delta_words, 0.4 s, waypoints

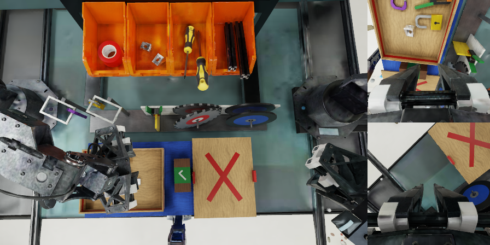R 279 441 -57, -17 96 -20, -77 0 64, 20. L -104 479 -16, 17 98 4, -20 0 98, 33. Camera 682, 2 99 16, 100 -2 0

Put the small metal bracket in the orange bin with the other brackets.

R right 0 tipaway 0 L left 22 down 39 near 51 cw 10 tipleft 2 close 1
